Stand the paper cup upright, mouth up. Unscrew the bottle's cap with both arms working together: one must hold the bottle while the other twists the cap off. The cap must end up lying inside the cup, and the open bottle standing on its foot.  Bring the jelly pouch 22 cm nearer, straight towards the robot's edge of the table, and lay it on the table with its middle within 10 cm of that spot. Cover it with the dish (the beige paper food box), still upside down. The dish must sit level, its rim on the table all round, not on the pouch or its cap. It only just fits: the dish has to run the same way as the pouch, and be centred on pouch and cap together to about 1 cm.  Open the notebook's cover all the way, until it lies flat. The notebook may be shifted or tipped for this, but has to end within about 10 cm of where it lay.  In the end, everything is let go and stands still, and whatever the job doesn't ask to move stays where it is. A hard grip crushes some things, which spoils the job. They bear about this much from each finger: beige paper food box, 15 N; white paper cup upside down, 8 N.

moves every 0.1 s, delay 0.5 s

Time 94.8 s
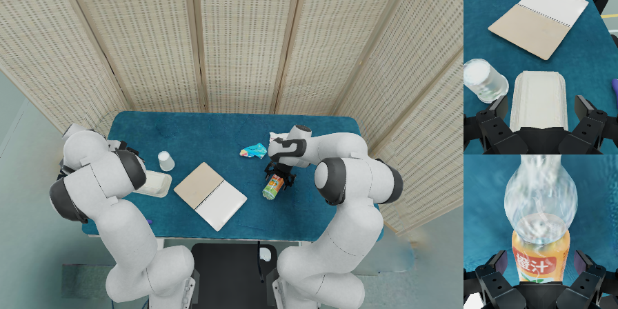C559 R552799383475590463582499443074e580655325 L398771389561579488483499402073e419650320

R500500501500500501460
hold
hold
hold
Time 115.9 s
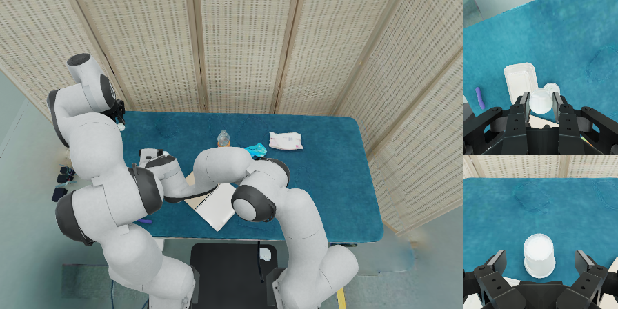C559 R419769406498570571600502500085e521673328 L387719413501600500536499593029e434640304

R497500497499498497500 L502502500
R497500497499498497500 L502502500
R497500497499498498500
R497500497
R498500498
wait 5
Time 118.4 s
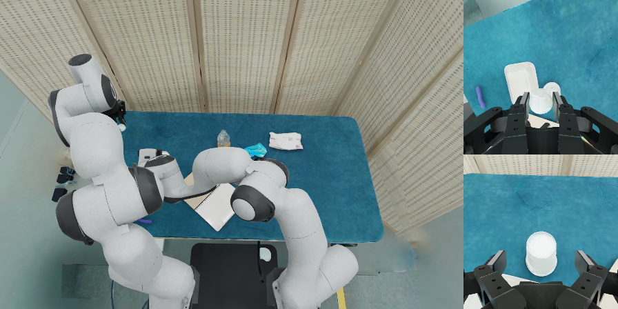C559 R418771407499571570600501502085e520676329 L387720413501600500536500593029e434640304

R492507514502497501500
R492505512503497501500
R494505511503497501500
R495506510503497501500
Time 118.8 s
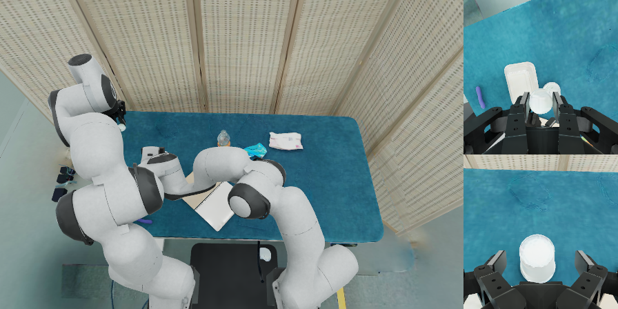C559 R419778412501573569600500500085e519681331 L387720413501600500536500593029e434640304

R496504508503497501500
R496501506503497501500
R495499505503497501500
R495498504503497501500
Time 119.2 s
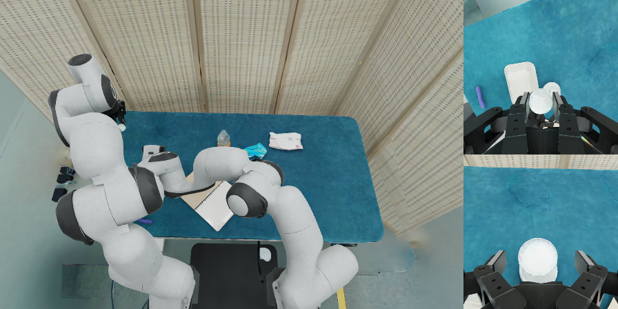C559 R419780415501573568600499500085e518684333 L387720413501600500536500593029e434640304

R495498504503497501500
R496498504503498501500
R496498504503498501500
R496499504503498501500
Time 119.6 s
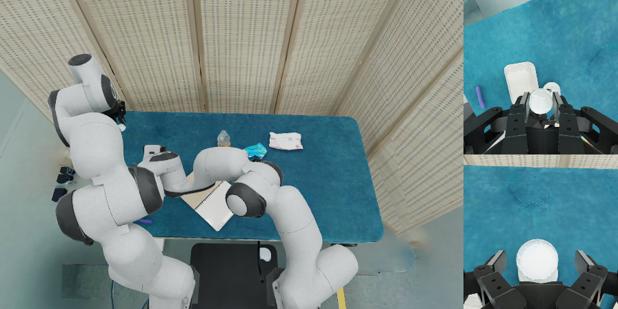C559 R419782416501573568600499500085e518686333 L387720413501600500536500593029e434640304

R496499504503498501500
R496499504503498501500
R497499504503498501500
R497498504503498501500
R497499503502498501500
R497499502
R497499502
R497499502
R498499502
R498499502
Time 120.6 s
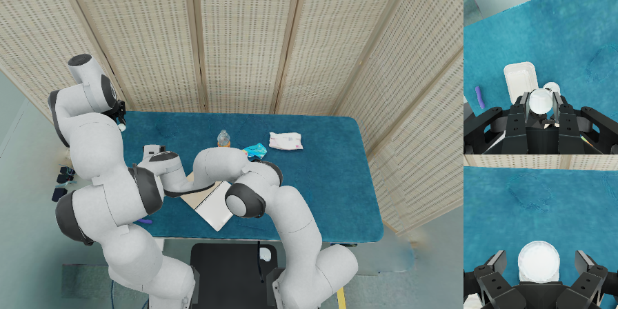C559 R418782416500572569600499500085e517686333 L387720413501600500535499593029e434640304

R498499502
R499499502
R499499502
R499499502
R499499501
R498499501
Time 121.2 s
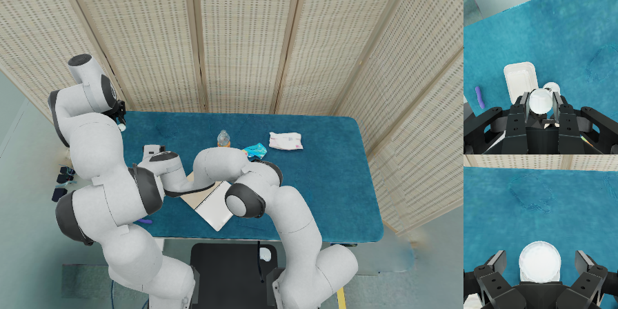C559 R418782417500572569600500501085e517686333 L387720413501600500535499593029e434640304

hold
hold
hold
hold
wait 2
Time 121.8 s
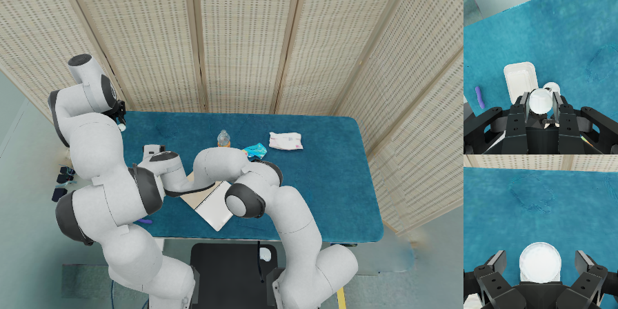C559 R418782417499572570600500502085e517686333 L387720413501600500535499593029e434640304

hold
hold
hold
hold
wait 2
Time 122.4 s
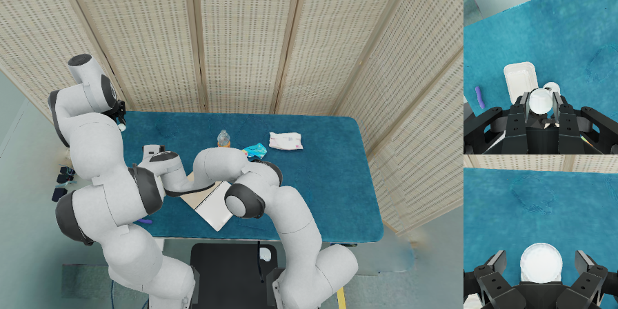C559 R418781417499571570600500502085e517686333 L387720413501600500535499593029e434640304

R501499500500500500471
R501499500500500500471
R501499500500500500474
R501499500500500500483
R501499500500500500492
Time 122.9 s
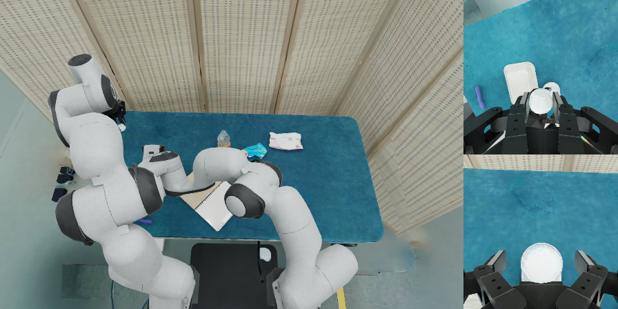C559 R417781417498571570600500502085e517686333 L387720413501600500535499593029e434640304

hold
hold
hold
R501502500
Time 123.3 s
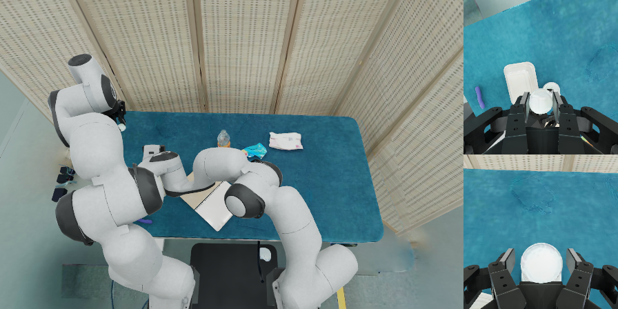C559 R418781417498571570600500502056e517686333 L387720413501600500535499593029e434640304

R501505500
R501508500
R500510499
R500513498
R499514498
R499514498
R499513499
R498509500
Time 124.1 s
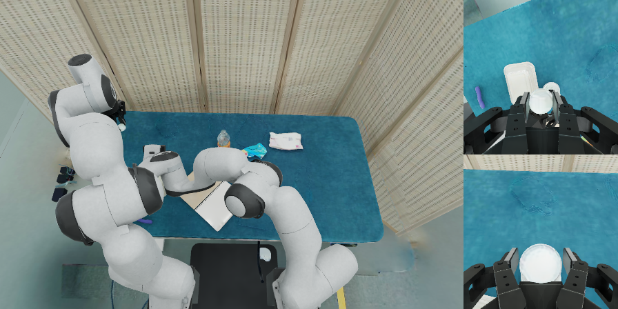C559 R418782418498571570600500502056e517686333 L387720413501600500535499593029e434640304

R498506500
R498505500
R498505500
R498500500
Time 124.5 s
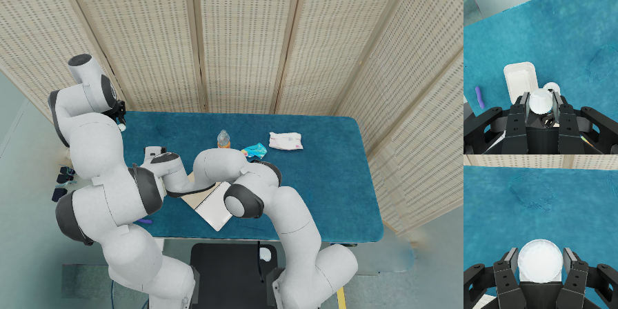C559 R418785417499571570600500502056e517687333 L387720413501600500535499593029e434640304

R498495500
R498489500
R498484500
R499479499
R500474497
R501467496
R503461495
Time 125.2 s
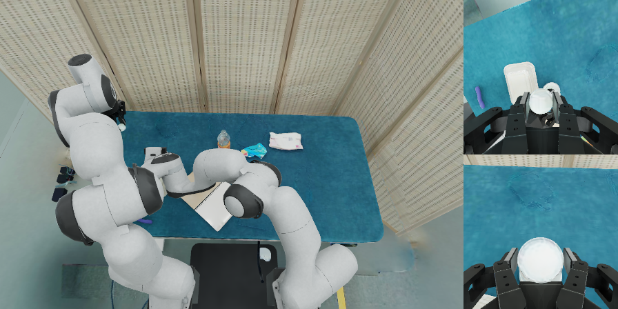C559 R418785417498571570600501502056e516687333 L387720413501600500535499593029e434640304

R505464494498499497500
R507469493498499496500
R510482492497500496500
R512492491496500495500
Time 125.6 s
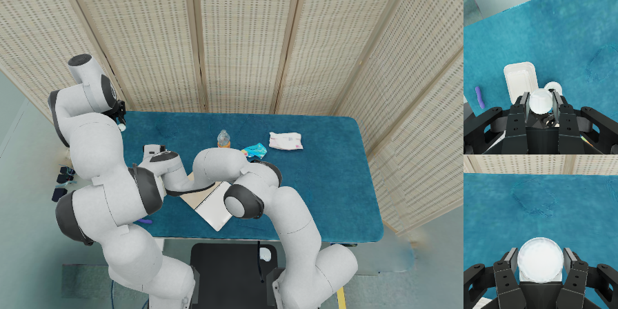C559 R417779419497570572600503501056e517685332 L387720413501600500535499593029e434640304

R512499491496500495500
R513501491496500495500
R512500492497500495500
R512499492497500495500
